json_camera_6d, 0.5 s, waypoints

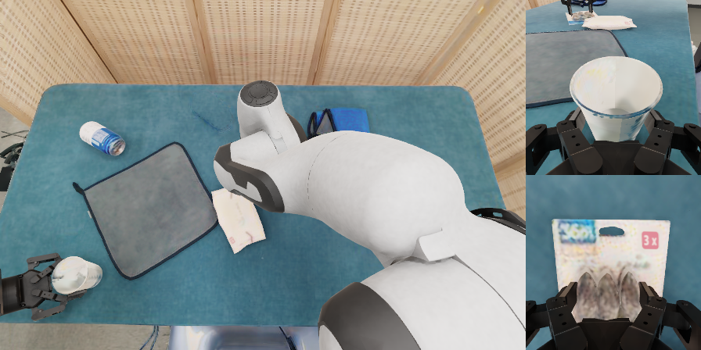R -9 -31 822, 0 36 93, 64 71 -27, 67. L -445 245 689, 80 -11 59, 36 87 -33, 68. Camera 773, 1 -36 -93
{"right": {"position": [-0.009, -0.031, 0.822], "rotation": [0.765, -0.599, 0.235, 0.644, 0.715, -0.273], "gripper": 0.067}, "left": {"position": [-0.445, 0.245, 0.689], "rotation": [0.477, -0.476, -0.739, 0.357, 0.873, -0.332], "gripper": 0.068}}

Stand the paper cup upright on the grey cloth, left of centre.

{"right": {"position": [0.009, -0.058, 0.793], "rotation": [0.754, -0.654, 0.055, 0.641, 0.717, -0.275], "gripper": 0.046}, "left": {"position": [-0.444, 0.231, 0.649], "rotation": [0.475, -0.476, -0.740, 0.357, 0.873, -0.331], "gripper": 0.068}}
